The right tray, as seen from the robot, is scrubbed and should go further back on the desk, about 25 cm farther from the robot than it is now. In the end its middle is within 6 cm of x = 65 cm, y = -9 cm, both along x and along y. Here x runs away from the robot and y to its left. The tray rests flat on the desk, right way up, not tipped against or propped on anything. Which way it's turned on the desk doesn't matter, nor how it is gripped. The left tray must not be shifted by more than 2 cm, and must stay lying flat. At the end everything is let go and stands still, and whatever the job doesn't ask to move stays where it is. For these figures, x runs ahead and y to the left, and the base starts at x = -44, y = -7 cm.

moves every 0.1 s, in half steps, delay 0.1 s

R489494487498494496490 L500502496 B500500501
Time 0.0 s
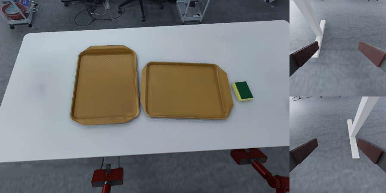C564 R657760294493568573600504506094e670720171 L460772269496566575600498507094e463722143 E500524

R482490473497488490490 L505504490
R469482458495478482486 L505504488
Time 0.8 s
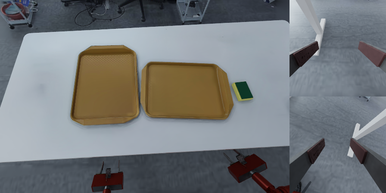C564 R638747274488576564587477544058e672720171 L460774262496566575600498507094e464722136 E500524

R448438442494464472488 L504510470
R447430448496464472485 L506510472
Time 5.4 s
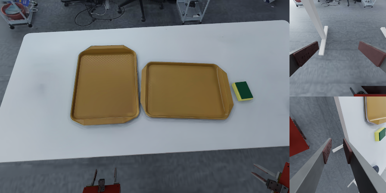C564 R613661250488586550527454585026e654653209 L461730251496566575600498507094e466674125 E500524

R500464500e498464500 L500464500e500464500
R500464500e498464500 L500464500e500464500
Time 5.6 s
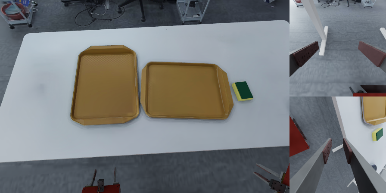C564 R613657250488586550527454585026e654649209 L461726251496566575600498507094e466669125 E500524

R500464500e500462500 L500464500e500464500
R500476500e500474500 L500476500e500474500
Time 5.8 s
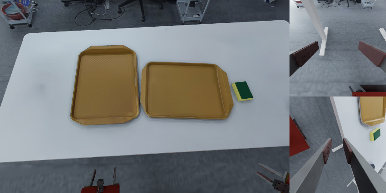C564 R613654250488586550527454585026e654647209 L461723251496566575600498507094e466667125 E500524

R500490500e500488500 L500490500e500488500
Re500496500 Le500496500
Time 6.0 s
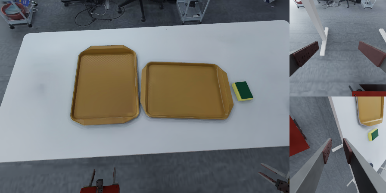C564 R613652251488586550527454585026e654645209 L461721251496566575600498507094e466665125 E500524

Re500498500 Le500496500
Re500498500 Le500496500
Re500498500 Le500496500
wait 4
B505499505
B510498510
B514498515
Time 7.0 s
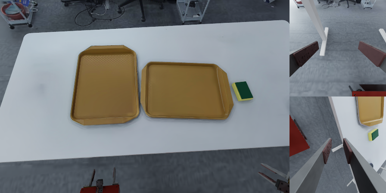C564 R612652251488586550526454585026e653645210 L460721251496566575600498508094e466665126 E500524

B517497517
B518497518
